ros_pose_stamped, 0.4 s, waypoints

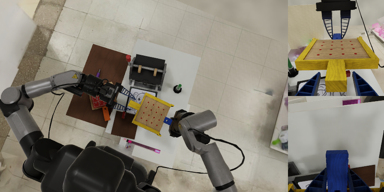R 343 -206 160, 0 17 -99, -100 0 0, 29. L 343 4 198, -1 -98 -20, -100 1 0, 49. Camera 228 -119 1245, 16 8 -98, 41 -91 0
right_pose: {position: {x: 0.3425, y: -0.2057, z: 0.1597}, orientation: {x: -0.706, y: 0.703, z: 0.062, w: 0.060}}
right_gripper: {position: 0.0290}
left_pose: {position: {x: 0.3430, y: 0.0045, z: 0.1982}, orientation: {x: 0.547, y: -0.550, z: 0.445, w: 0.448}}
left_gripper: {position: 0.0486}

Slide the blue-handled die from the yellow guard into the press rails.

right_pose: {position: {x: 0.3425, y: -0.2057, z: 0.1596}, orientation: {x: -0.706, y: 0.703, z: 0.062, w: 0.060}}
right_gripper: {position: 0.0000}
left_pose: {position: {x: 0.3426, y: -0.0071, z: 0.1958}, orientation: {x: 0.547, y: -0.550, z: 0.444, w: 0.448}}
left_gripper: {position: 0.0455}
